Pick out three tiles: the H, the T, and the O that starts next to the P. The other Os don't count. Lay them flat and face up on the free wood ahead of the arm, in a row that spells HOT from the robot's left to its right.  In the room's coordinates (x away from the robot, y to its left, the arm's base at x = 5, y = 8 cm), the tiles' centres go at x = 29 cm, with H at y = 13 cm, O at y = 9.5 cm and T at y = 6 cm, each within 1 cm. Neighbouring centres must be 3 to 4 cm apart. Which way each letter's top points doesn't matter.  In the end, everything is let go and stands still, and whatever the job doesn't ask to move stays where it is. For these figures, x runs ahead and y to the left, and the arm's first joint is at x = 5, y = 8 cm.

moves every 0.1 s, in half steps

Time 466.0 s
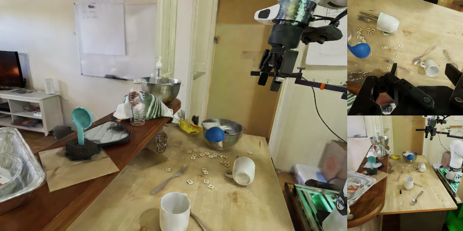C520 R571533387485599499494498400088e690485345

R492520506500502500460
R483540511499502498460
R467582524500504496460
R454616534500508496466
R443646545501510491476
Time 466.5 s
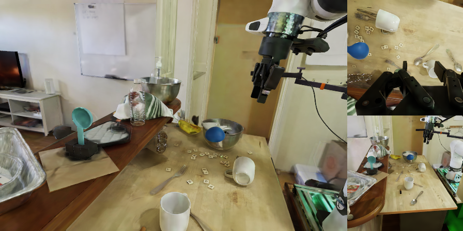C520 R566543390486599499493498400050e685481347

R441662550500514489485
R438668556502516488500
R437670556501516487500
R437668558503516486500
R437668558503516486500
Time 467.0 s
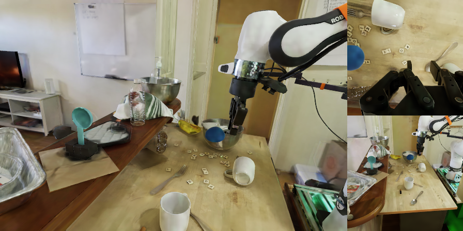C520 R554572398492600499485498401040e664471353

R438670556503516486500
R442672554501516487500
R446666548502514488500
R450662542501514491500
R462644529500510494500
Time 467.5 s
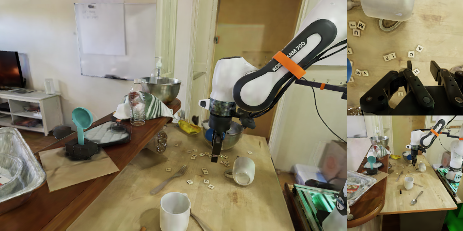C520 R545603406499600501478500403040e633468363

R472626520498508496500
R481596512499506498500
R487570505
R490538502
R490516497
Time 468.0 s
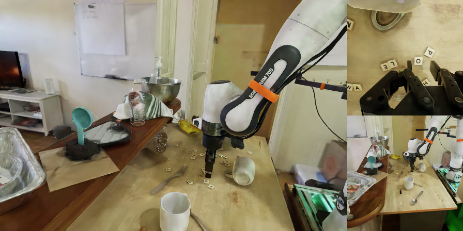C520 R543620408501600501474501403040e615472369

R491502495
R493496494
R495496493
R497498493
R497498493
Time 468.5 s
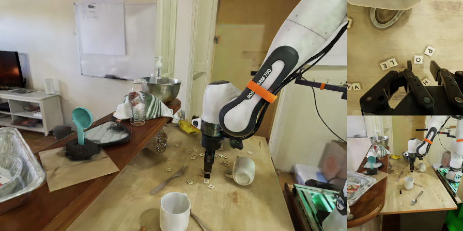C520 R542620408501600501474501403040e615473369

R500498494
R500498496
hold
R504498498
R504498500
R504498500
R504498500
R504498500
R504498500
hold
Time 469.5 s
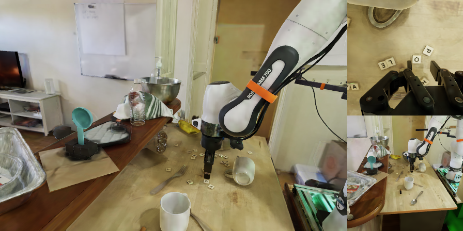C520 R542620407500600500475500403040e615473369

hold
hold
hold
hold
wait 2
R498510501500500500491
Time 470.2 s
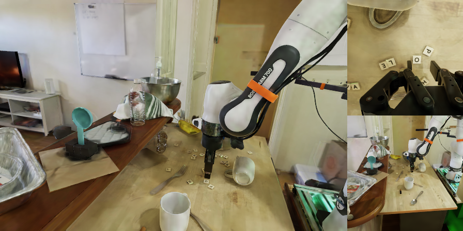C520 R542619407500600500474500403039e615472369

R496520502500500500491
R495532504500500500492
R493542505
R492546506
R492548506
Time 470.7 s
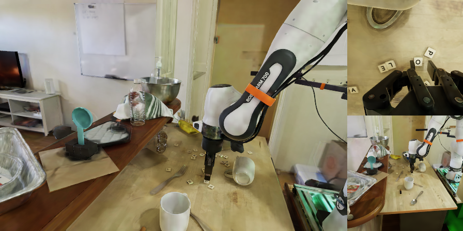C520 R543623408499600500474500403030e613473369

R491540504
R488534503
R487526501
R486522502
R486518502
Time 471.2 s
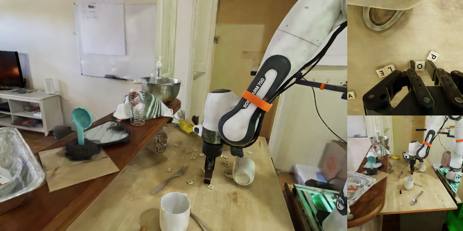C520 R543627408499600500474500403030e609475370

R486514502
R486514503
R486512503
R488512503
R493510503
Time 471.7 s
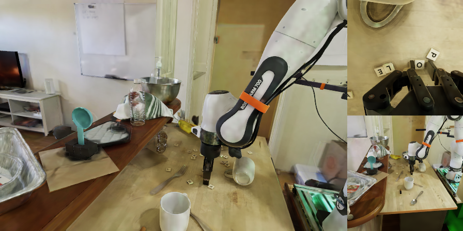C520 R541628408500600500475500403030e608476371

R497506503
hold
hold
hold
hold
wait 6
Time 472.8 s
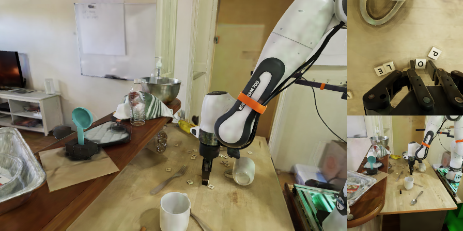C520 R541628408500600500474500403030e607476371

R504500498499498498471
R504500498499500498471
R504500498499500498473
R504500498499500498483
R504500498499500498483
R504500498499500498483
R504500498
R504500498
R504500498
R504500498
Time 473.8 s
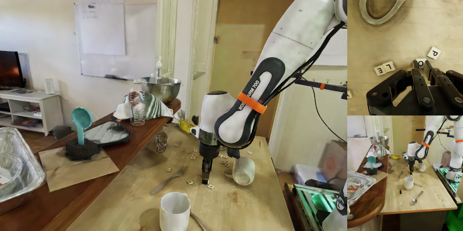C520 R541628408500600500475500403018e607476371

R506480498
R507458495
R526444468499500498490
R542430439501500497490
R570440402501504493490
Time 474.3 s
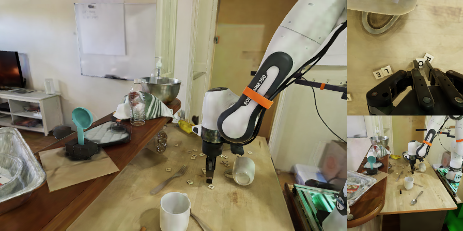C520 R545624404504600498476499403018e612474369

R588452371500506489490
R602466359498506486490
R608474358498506484490
R617476380498506486490
R625478399500508485490
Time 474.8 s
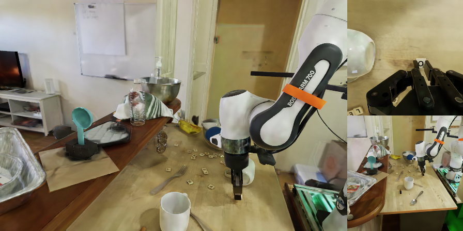C520 R566622380519598493474499404018e627469362

R615490422500508489490
R602500439501506493490
R565518458
R536532472503504503490
R504530483505504507490
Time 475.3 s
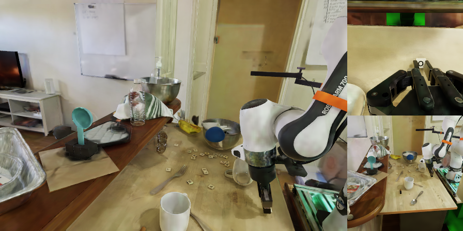C520 R584625371526596492472499404018e635467360

R487526490505504507490
R480516493505504507490
R476510495505504507490
R474504494504504509490
R472502494504504509490
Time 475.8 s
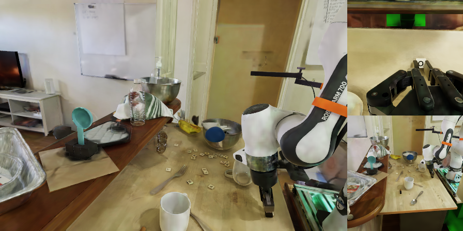C520 R586627371527596492472499404018e632468360

R472500494504504509490
R474500494504504509490
R480500493503504507490
R487500495
R495500498
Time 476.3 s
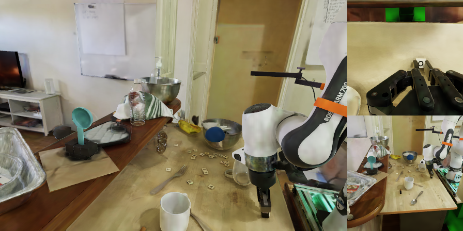C520 R582627370523597493471500404018e632468360

hold
hold
hold
R503500501499500498514
R503500501499500498511
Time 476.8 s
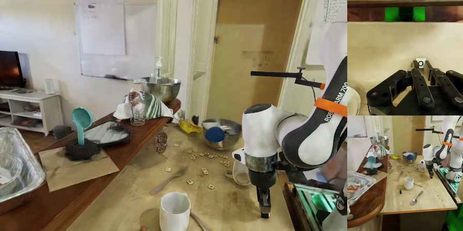C520 R582627370523597493470500404021e632468360

R501500502500500500511
hold
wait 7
R497476503
R492452506
R451442533500504500500
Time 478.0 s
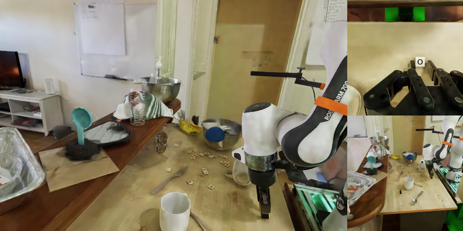C520 R581626370522597493470500405029e633468360

R412438560503508501500
R376454588507526506500
R359474603509544507500
R352494613513564510512
R345508613515578511512
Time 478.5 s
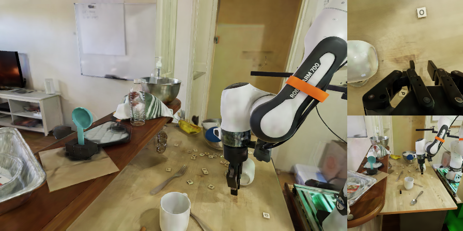C520 R558617385511599494448501415035e629468362

R343516608516582513510
R343520603514582514500
R362528589511568511500
R377536581508554508500
R408544560504532505500
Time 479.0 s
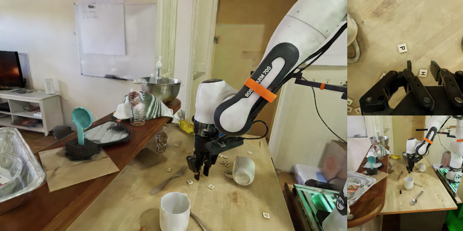C520 R533618402500600499417500445041e612473367

R430548546503518501500
R458538528501508497500
R476526516
R486516508
R493508505
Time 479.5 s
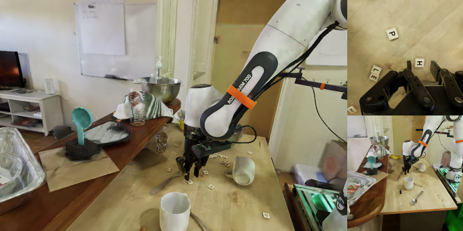C520 R527623406500600501414500449041e604478370

R496506502
R498506501
R498506501
R500506500
R500504500
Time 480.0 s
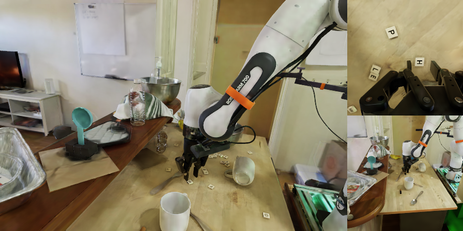C520 R526623407500600501414501450041e603478370

hold
hold
R500498496
R503498497
R503498497
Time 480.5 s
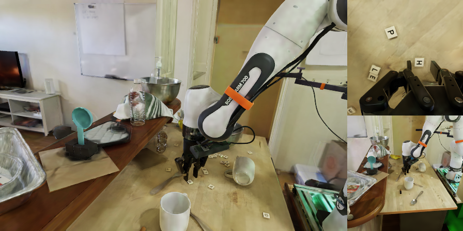C520 R526624406501600500414501450041e602478370

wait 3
R500502500
R500508500501502502500
R498516501
R498524501
R496526502
R495526504
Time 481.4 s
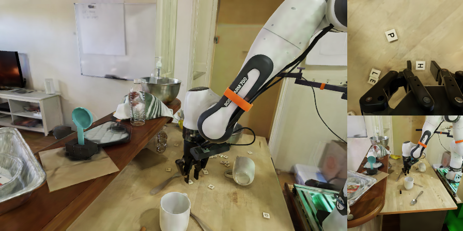C520 R527626406502600499413501450041e601479371

R493522505
R492518506
R490514506
R490510506
R490508506
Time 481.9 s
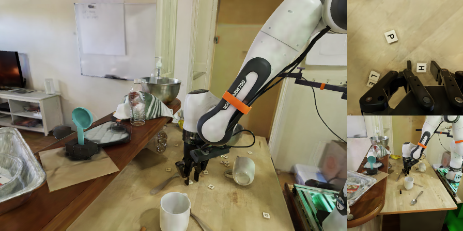C520 R527628406502600499413502451041e600480371

R490508506
R490508506
R493508505
R497506503
hold
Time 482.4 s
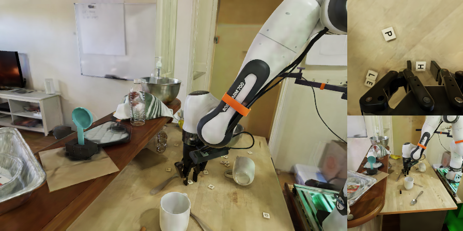C520 R526629407500600501413500451041e599480371

hold
hold
hold
R500498500498500501460
R500498500498500501460
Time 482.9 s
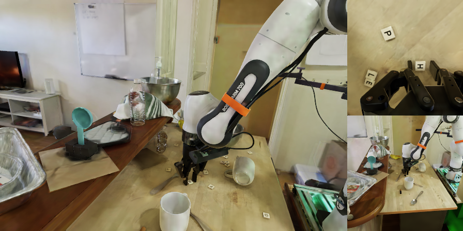C520 R525628406500600500413500451033e599480371

R502498499499500498462
R506500500499498498473
R506502500499498498483
R506502500499498498483
R506502500499500498483
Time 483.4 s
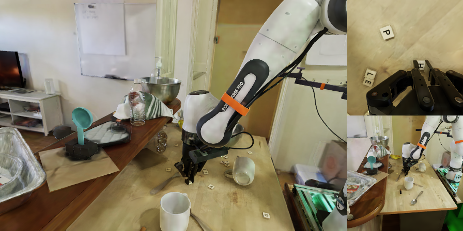C520 R525628407499600500413500451018e599480371

R506502500
R506502500
R506502500
R506502500
R508480499
R509458496
R538444471498494496490
R560428447499488498490
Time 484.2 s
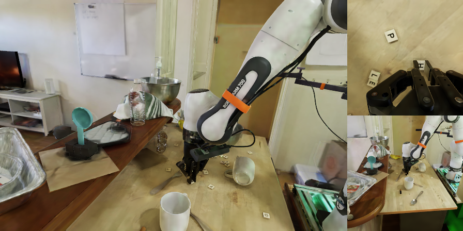C520 R528626405502600499413501450018e602479370

R596436417497472497490
R619448395495460493490
R634462380492446490490
R638470378492436490490
R636472379489432489490
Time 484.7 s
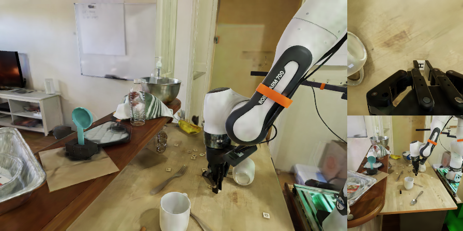C520 R550622387512599493430503428018e617471365

R634472384489428489490
R627472389490432491490
R623472393491436493490
R606484407495450498490
R592496419496460502490
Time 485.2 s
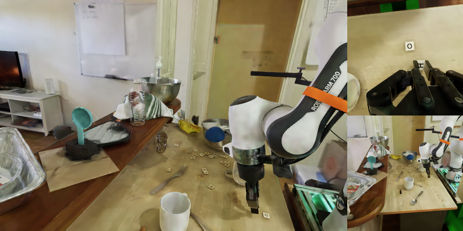C520 R575622367525596491463501407018e632468359

R559514443500476504490
R530528464500486506490
R501528480499494509490
R485524489499498509490
R477516492501498508490
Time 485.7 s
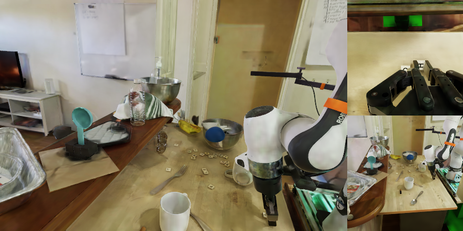C520 R584627362527596492470501405018e634468358

R474508494501498508490
R474502494502500510490
R472498494502500510490
R472498494502500510490
R472498494502500510490
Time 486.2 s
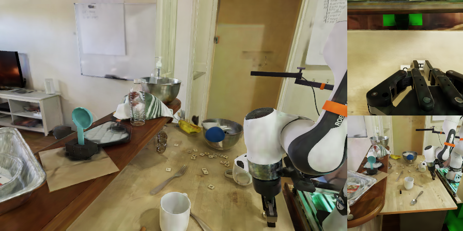C520 R583628362526596493471500404018e632468359

R478498494501500508490
R487498495
R493498499
hold
hold
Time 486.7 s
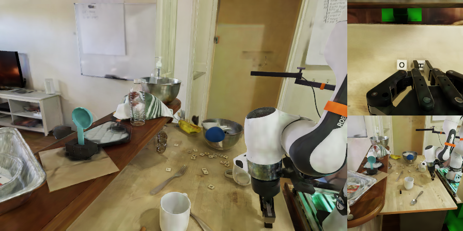C520 R581628361523597493471500404018e632468358

hold
hold
R500500500502500499514
R500500500502500499511
R500500500500500500511
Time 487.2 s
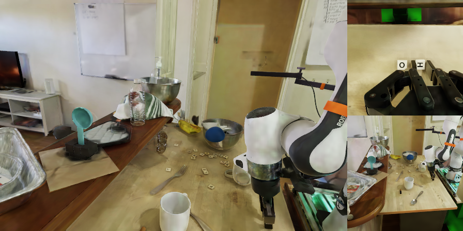C520 R581628361523597493470500404027e632468358

hold
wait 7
R497478503
R495456504
R465444532
R437438558
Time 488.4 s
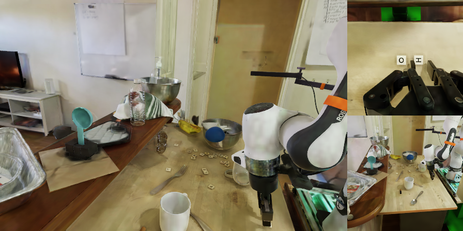C520 R577624362522597493470499405029e634468359

R407452590503498501500
R390472612503496503500
R382490622504492509500
R379506626505490513500
R373514628506486519512
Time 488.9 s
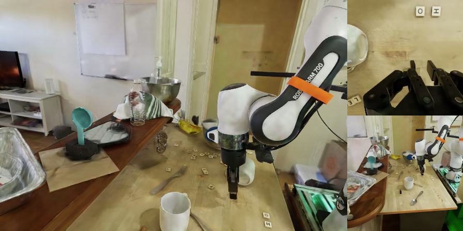C520 R555617380512599495471499404030e628469362

R369518628509484527512
R368520626508482531510
R367518624509482533500
R366518620507482534500
R366518620507484534500
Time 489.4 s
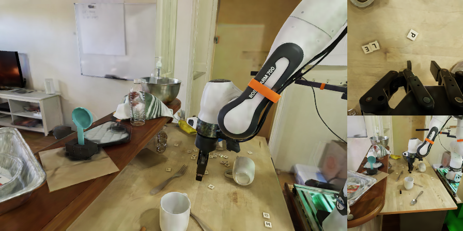C520 R530617403489599501479499402041e613473367

R370520616507486527500
R374522610505486524500
R389530593504488516500
R401536580502492510500
R425544559500494504500
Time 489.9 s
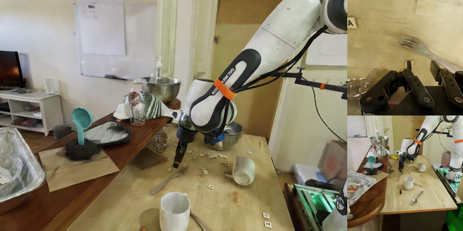C520 R510618421477597505484501401041e601480374

R442546543
R465538525
R481528512
R491520504
R498514501
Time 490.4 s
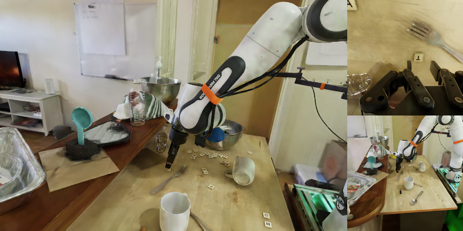C520 R504622425476597505485501401041e595485377

R502510499
R504510498
R504510500
R502508499
R500506500
